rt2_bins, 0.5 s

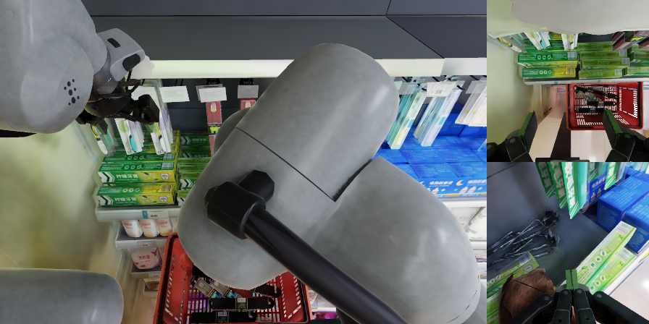R 460 -283 139, 67 -43 -60, -60 -79 -10, 1. L 345 211 377, 46 0 -89, 1 -100 0, 88. Camera -151 0 733, 73 -5 -68, -5 -100 1

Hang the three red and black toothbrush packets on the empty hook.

0 134 130 112 132 128 126 255 128 128 128 128 128 128 0
